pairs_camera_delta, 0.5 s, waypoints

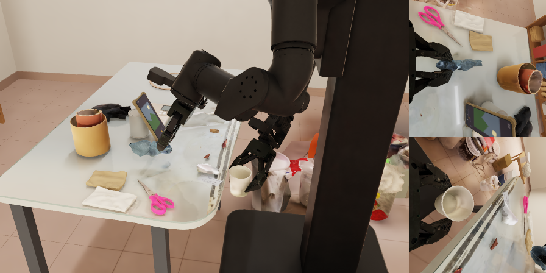R 106 164 1285, -55 82 -13, -68 -36 63, 63. L -126 33 1179, -46 76 46, 26 -38 89, 17. Camera 678, 0 -87 -49

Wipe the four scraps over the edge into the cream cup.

R: position x=-6 y=+8 z=-14 rotation rx=-0.2 ry=-1.0 rz=-0.3 grip=-10 | L: position x=+14 y=+4 z=-19 rotation rx=+0.8 ry=+19.5 rz=+6.3 grip=-17
